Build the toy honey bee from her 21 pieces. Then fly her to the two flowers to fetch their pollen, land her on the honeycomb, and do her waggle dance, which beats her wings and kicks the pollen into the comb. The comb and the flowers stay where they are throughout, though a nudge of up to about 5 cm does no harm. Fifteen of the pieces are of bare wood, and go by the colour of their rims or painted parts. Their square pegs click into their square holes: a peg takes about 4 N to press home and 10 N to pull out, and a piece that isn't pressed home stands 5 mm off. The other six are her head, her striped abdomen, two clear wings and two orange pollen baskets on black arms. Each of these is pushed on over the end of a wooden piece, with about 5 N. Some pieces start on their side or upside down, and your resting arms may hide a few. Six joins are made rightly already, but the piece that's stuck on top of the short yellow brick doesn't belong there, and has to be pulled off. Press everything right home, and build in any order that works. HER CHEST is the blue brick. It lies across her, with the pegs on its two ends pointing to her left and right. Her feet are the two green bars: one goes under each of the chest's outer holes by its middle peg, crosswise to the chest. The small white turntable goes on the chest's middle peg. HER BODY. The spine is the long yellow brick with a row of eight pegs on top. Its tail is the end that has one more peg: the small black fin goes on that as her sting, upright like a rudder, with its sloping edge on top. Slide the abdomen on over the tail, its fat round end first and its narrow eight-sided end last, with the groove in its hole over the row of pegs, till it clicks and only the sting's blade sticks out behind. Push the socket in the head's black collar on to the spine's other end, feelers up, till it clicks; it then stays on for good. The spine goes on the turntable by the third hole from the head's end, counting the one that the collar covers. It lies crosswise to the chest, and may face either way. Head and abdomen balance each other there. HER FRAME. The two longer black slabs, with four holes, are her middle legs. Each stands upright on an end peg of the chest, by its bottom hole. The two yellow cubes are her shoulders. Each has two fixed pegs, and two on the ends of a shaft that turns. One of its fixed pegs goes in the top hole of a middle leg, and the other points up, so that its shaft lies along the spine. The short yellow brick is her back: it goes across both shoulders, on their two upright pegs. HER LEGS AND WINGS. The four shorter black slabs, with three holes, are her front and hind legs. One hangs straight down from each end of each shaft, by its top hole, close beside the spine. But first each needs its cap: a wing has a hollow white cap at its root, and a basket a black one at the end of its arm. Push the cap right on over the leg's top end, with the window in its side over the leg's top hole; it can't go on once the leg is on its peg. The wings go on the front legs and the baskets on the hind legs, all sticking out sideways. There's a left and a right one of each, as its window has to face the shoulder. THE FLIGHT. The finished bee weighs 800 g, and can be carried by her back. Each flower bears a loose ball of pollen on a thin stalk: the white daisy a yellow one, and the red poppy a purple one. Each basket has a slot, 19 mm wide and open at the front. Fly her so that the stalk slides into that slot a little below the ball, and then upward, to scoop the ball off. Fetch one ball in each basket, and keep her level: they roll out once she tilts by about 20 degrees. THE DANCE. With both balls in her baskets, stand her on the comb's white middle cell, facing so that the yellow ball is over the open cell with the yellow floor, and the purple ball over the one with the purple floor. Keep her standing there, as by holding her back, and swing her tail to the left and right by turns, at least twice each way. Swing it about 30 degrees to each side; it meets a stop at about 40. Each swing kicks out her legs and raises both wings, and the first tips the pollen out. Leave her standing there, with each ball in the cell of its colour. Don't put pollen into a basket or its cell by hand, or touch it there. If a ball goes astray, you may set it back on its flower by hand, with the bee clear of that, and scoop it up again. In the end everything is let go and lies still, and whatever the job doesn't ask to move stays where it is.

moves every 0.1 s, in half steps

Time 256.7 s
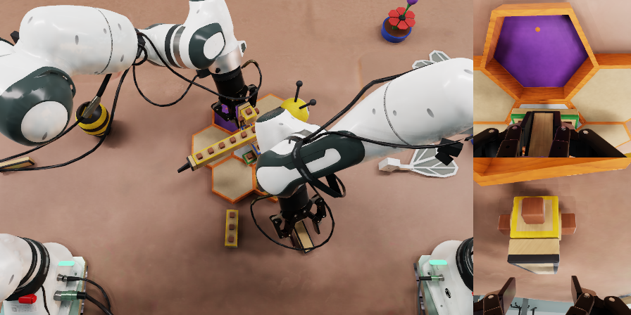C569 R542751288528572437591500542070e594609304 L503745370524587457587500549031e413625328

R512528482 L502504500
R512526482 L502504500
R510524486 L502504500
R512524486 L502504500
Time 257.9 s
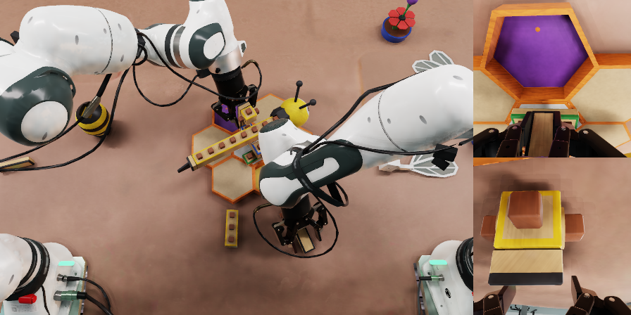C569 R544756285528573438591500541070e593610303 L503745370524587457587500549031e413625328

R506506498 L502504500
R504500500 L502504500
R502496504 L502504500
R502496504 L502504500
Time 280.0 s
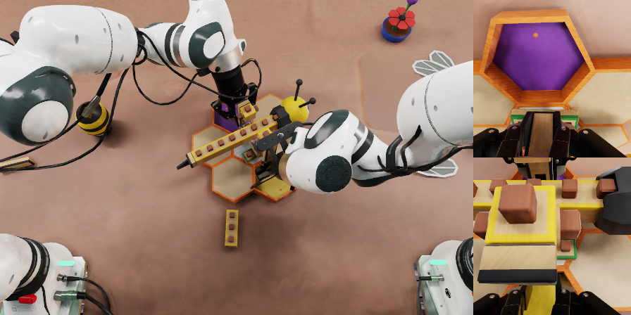C569 R519744342475588541587502549032e604601297 L503745371524587458587499549031e413626328

R498496498 L502502488
L502502488
L502502488
L502502488
L502502488
L502502488
L502502488
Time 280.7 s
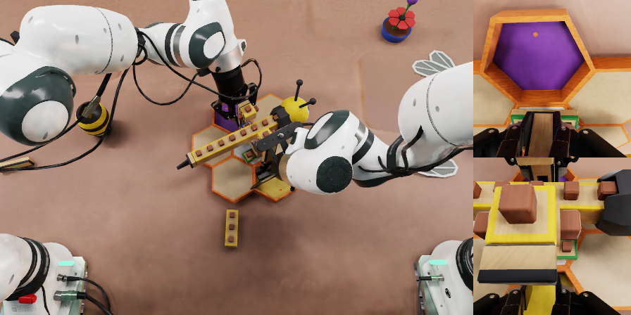C569 R519744341474587541587502549032e604600297 L503745371524587458587499549031e413626328

L502502488
R500504502 L502502488
R500506502502502500490 L502502490
R500506502 L502502490
R498506502 L502502490
R498506504 L502502490
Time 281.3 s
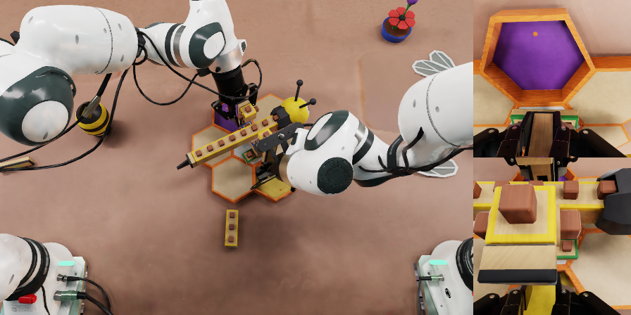C569 R519744341474587541587503549032e604600297 L503745371524587458587499548031e413626328

R498506506 L502502490
R498506506 L502502490
R496506506 L502502490
R494506506 L502502490
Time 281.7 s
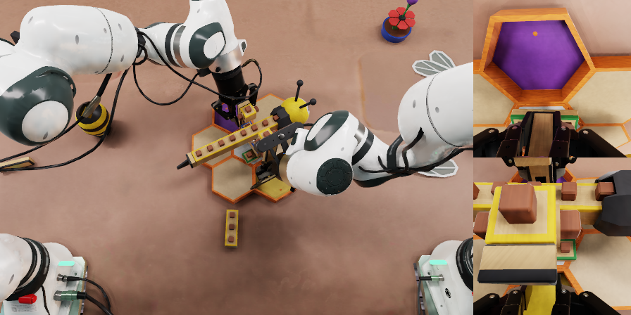C569 R520744341474587542587502549032e604600296 L503745371524587458587499548031e413626328

R494506504 L500502490
R492506504 L500502490
R492506506 L500502490
R492506506 L500502490
R492506506 L500502490
R490506506 L500502490
R490506508 L500502492
R490506508 L500502492
R492504506 L500502492
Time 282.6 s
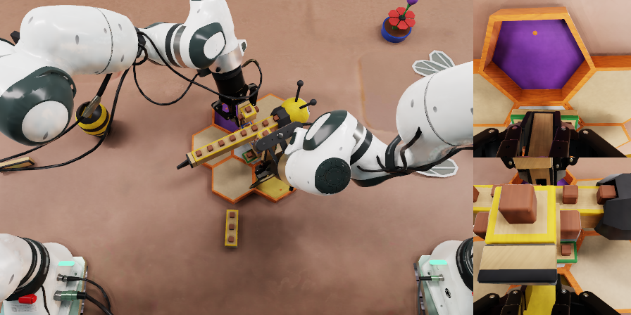C569 R519744342475587542587502548032e603601297 L503745371524587458588499548031e413626328

R496504504 L500502492
R498502504 L500502492
L500502492
R500498504 L500502492
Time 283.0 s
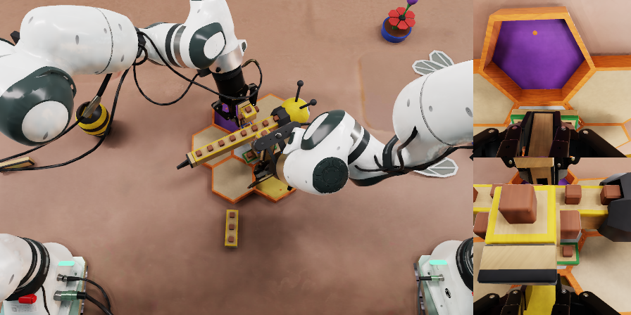C569 R518745343475587542587502549032e602601298 L503745371524587458588499548031e413626328

R500496504 L500502492
R500496506 L500502492
R498496506 L500502492
R498496508 L500502492
R498496508 L500502492
R498496510 L500502492
R498496510 L500502492
R498496510 L500502492
R498496510 L500502492
R498496510 L500502492
R498498510 L500502492
R498496510 L500502492
R498496510 L500502492
R498496510 L500502492
R498492510 L500502492
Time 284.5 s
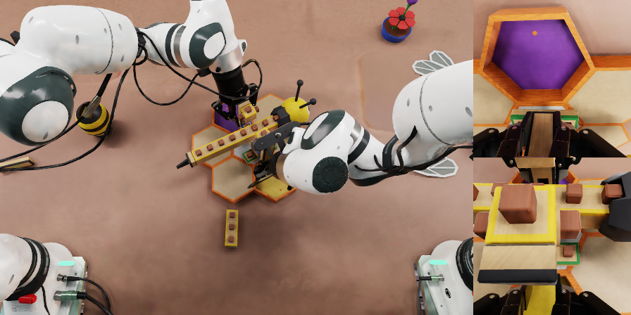C569 R518745343475587542587502549032e602601298 L503745371524587458588499548031e413626328

R500488510 L500502492
R502486510 L500502490
R502482510 L500502490
R504482510 L500502490
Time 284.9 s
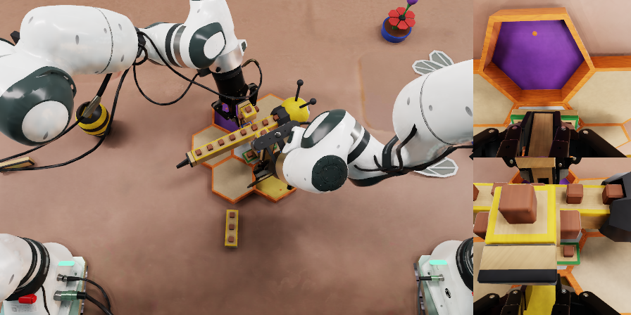C569 R518745343475587542587502549032e602601298 L503745371524587458587499548031e413626328

R504480510 L500502490
R504480510 L500502490
R504478510 L500502490
R506478510 L500502490
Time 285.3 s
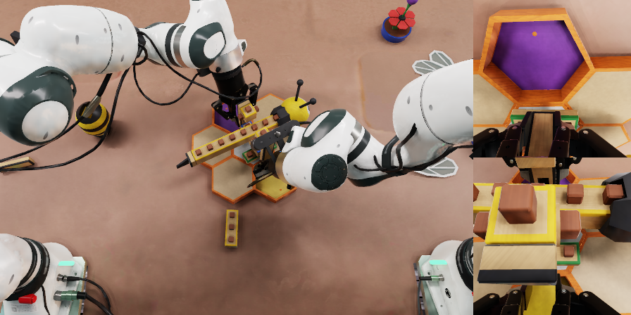C569 R518745343475588541587502549032e602601298 L503745371524587458587499548031e413626328

R506476510 L500502490
R506476510 L500502488
R506476510 L500502488
R506474510 L500502488
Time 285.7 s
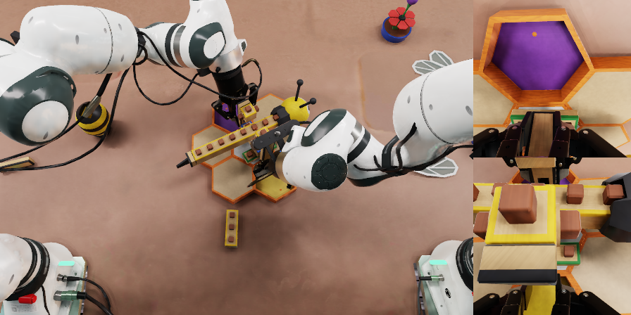C569 R518745343475588541587502549032e603601298 L503745371524587458587499549031e413626328

R506474510 L500502488
R506474510 L500502488
R506474510 L500502488
R506474508 L500502488
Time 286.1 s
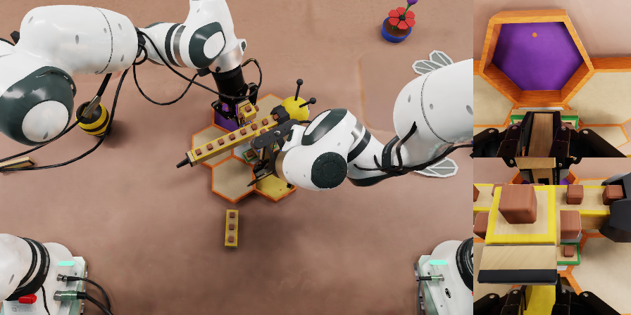C569 R518745343475588541587502549032e603601298 L503745371524587458587499549031e413626328

R506474508 L500502488
R508474508 L500502486
R508476508 L500502486
R508476508 L500502486
R508478508 L502502486
R508482504 L502502486
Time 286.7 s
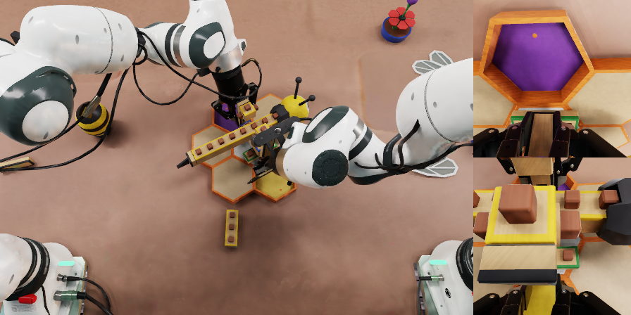C569 R518743344474587541587502549032e604601298 L503746371524587458587499549031e413626329

R508486498 L502502486
R508488496 L502500486
R508488496 L502500486
R508490496 L502500486
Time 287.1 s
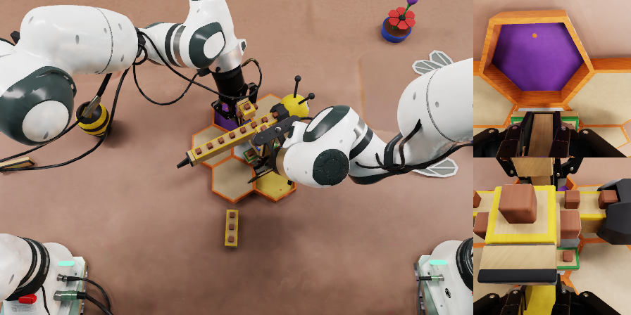C569 R518743345474587541587502549032e604601297 L503746371524587458587499549031e413626329

R508492496 L502500486
R506496496 L500500486
R504498498 L500500488
L498500490
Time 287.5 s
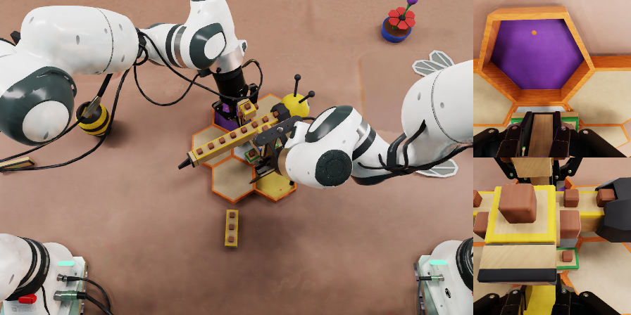C569 R519742344474587542587502549032e605600297 L503746371524587458587499549031e413626329

L498500492
L496500492
L496500492
R492506510496500496490 L496500494
R486512518492498494490 L494500498
R482508530490496494490 L502500484
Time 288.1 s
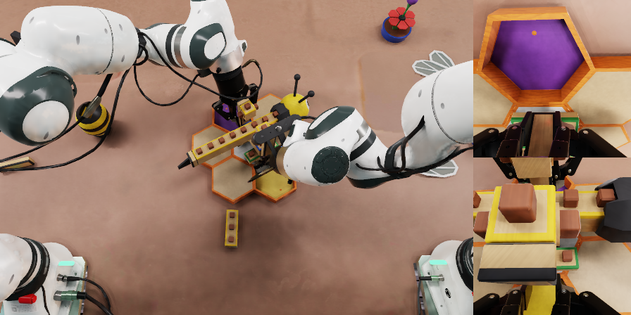C569 R519741344476589540588502548032e605600297 L503746371524587458587499549031e413626329

R478506542492496498490 L510498472
R478506550498500500490 L514498464496500500490
R474504554506504498490 L518498456
R472504552510502502490 L518496454494502500490
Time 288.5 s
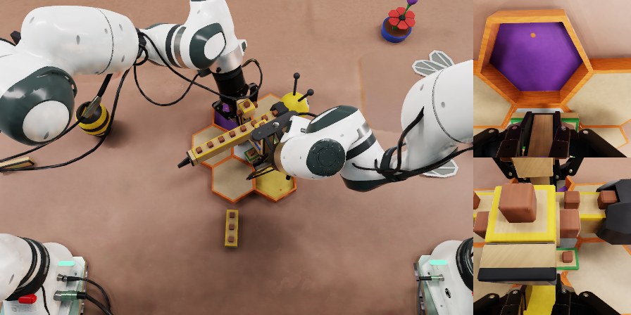C569 R519741345478590538587501548032e605600297 L503746371525588458587499549031e413626329

R472504552512500504490 L518496454494502500490
R472504552508496506490 L518496454494502500490
R472504552502492508490 L516496454494502500490
R476506542500496506490 L512496462
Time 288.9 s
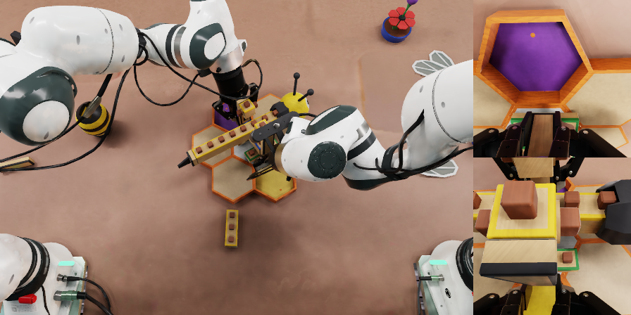C569 R519741345477589539587501549032e605600297 L503746371525588458587499549031e413626329

R480510532500498502490 L508496468496500500490
R480510532 L508496468
R482512524 L504498474
R484512520 L502498478
R486514514500498500490 L498498482
R490516508 L496498486
R492516504498496500490 L494498492498498500490
R494518498 L490498496
R494518498 L490498496
R494518498 L490498496
R494518498 L490498496
R494518498 L490498496
R494518498 L490498496
R494518498 L490498496
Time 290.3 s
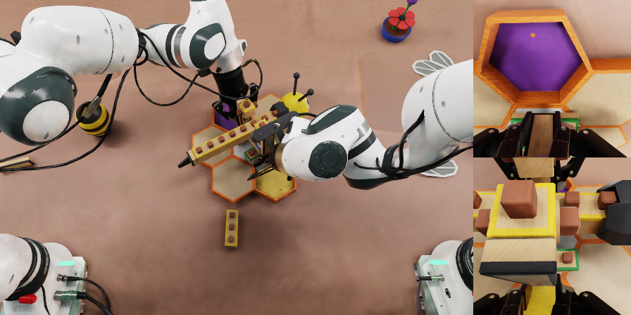C569 R519741345477589539587501549032e605600297 L503746371525588458587499549031e413626329

R494518498 L490498496
R494516498 L490498496
R492516498 L490498496
R492514500 L490498496
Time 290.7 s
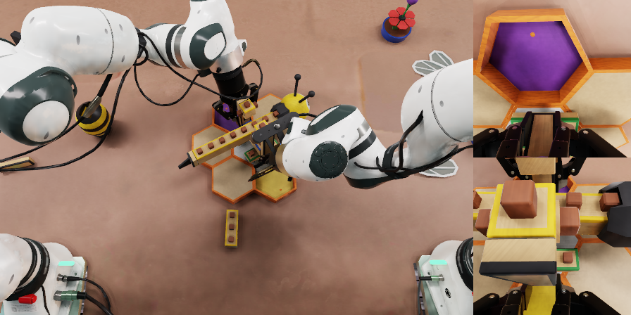C569 R519742345476589539586501551032e605600297 L503746371525588458587499549031e413626329

R492512500 L490498496
R492510500 L490498496
R492508500 L490500498
R492506500 L490500498
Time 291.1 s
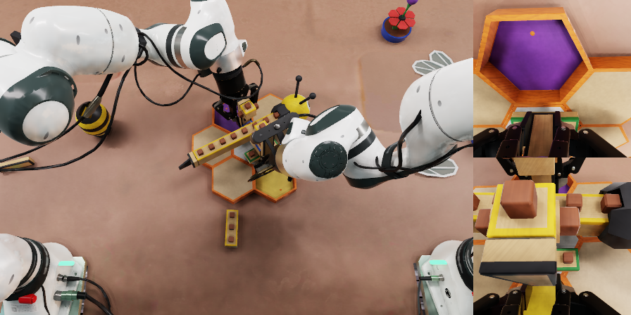C569 R519743345477589538586501550032e604600298 L504746371525587458587499549031e413626328

R492506502 L488500498
R492506502 L488500498
R496512502508500506490 L496496496508498504490
R500518502518500510490 L504490494518500508490
R492512520522504510490 L512490480516502508490
R484504538520508506490 L520492468512502506490
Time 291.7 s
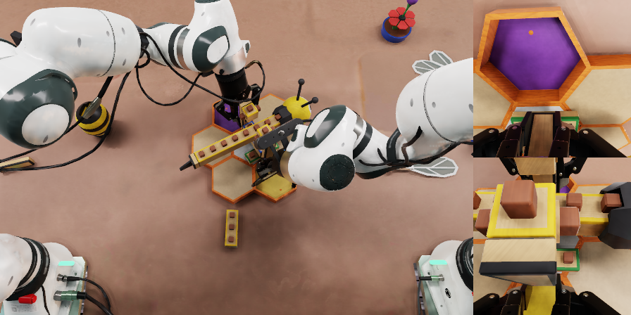C569 R519744344472586544586502551032e603601298 L504746371522590462588499547031e414625327

R478492552514504504490 L522492460506500504490
R476484558508498506490 L524494454
R478484554502500504490 L522494454
R478484554500504502490 L522494454
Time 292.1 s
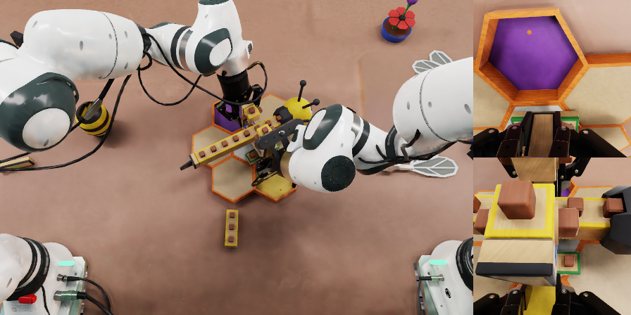C569 R519745345470585543586503552032e602602298 L505745371520591464588499547032e415624326

R478484554506508498490 L522494454
R478484554512512494490 L522494454
R484488542512508496490 L516494462
R488490532510504498490 L510494470
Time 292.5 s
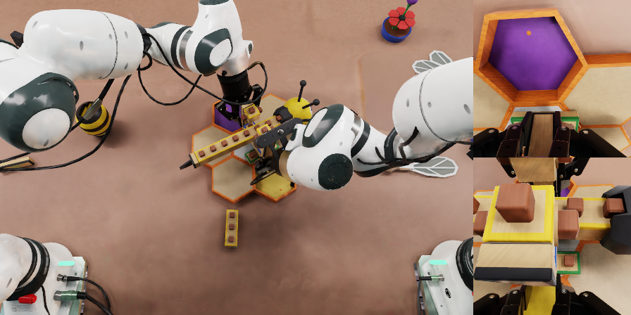C569 R518745345472586543586503550032e602602298 L505745371520591464589499546032e415624326

R490490530510502500490 L510494470
R492494522508502500490 L506494478
R496496516508502498490 L504494482500494500490
R498496510506502498490 L500494486
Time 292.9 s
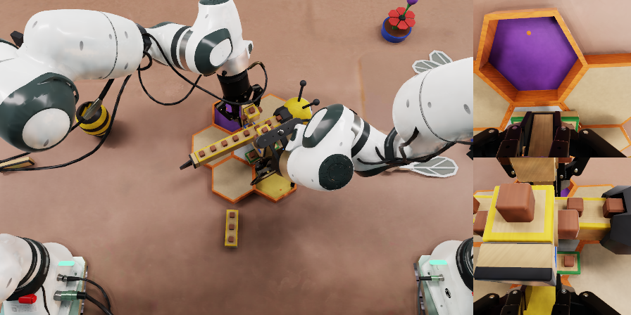C569 R518745345472586543586503551032e602602298 L505745371520591464589499546032e415624326

R500498506506502498490 L498494492
R502500500506500498490 L496494496500494500490
R504502494 L492494500500494498490
R506504490504500496490 L490494504502494498490
R506502490 L490494504502494498490
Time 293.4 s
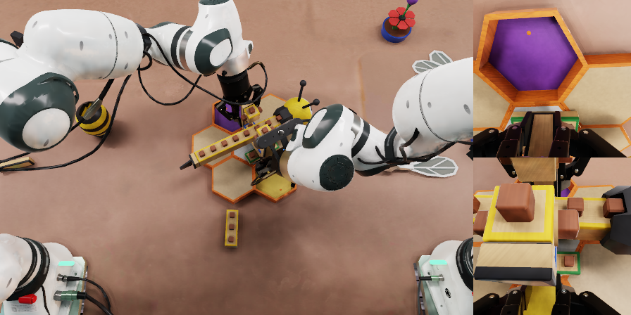C569 R518745345471585543586503551032e602602298 L505745371520591464589499546032e415624326

R506502490 L490494504502494498490
R506502490 L490494504502494498490
R506502490 L490494504502494498490
R506502490 L490494504502494498490
R506502490 L490494504502494498490
R506502490 L490494504502494498490
R506502490 L490494504502494498490
R506504492 L492496502
R504504494502500498490 L496500502500496500490
R502504498 L498502502500498500490
R502504500500500500490 L500504500500500500490
R502504500500500500514 L500504500500500500514
R502504500500500500513 L500504500500500500513
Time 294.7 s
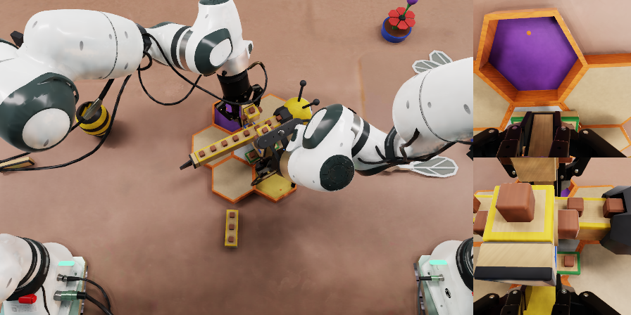C569 R518745345471585544586503551032e602602298 L505745371520591464589499546032e415624326

R502504500500500500513 L500504500500500500513
R500504500500500500508 L500502502500500500507
R498498498 L500494508
R494494496 L500484512
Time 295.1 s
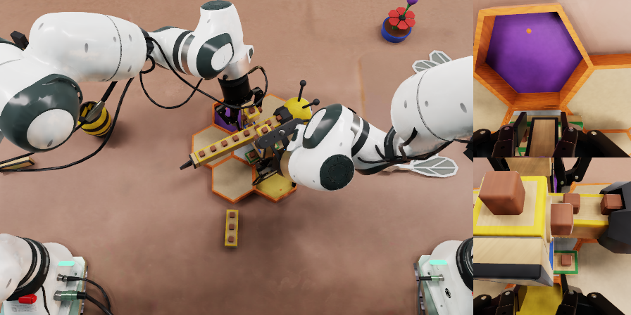C569 R519746346472586543586502551044e601602298 L505748370519591463589500546045e416626326

R494492496 L500482512
R496494494 L500484506
R498494494 L498488500
R500496496 L496490494
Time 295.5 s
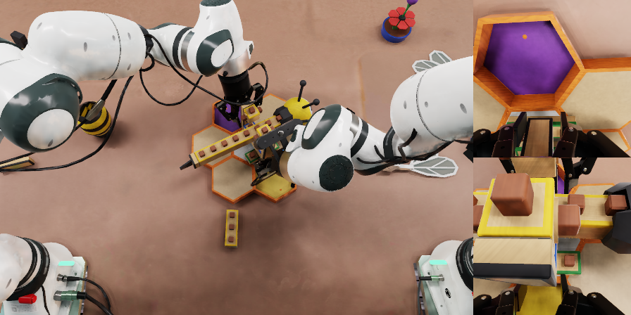C569 R518746345471585543586503551044e601602298 L505747372520591465588499547045e416626326

R502496500 L496492492
R508480494 L490476500
R514464486 L486458508
R520448476 L482444516
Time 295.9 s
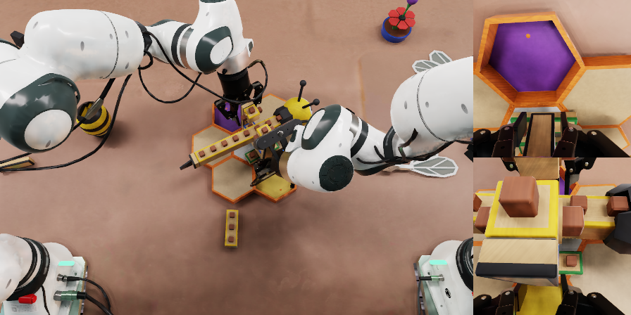C569 R518745345471585543586504551044e602602298 L504744372519592465589499546045e415624326

R528436470 L482434522
R532434460498504496500 L466440526498492496500
R534436454496506496500 L450448530498486494500
R520454446492510494500 L428468530498476492500
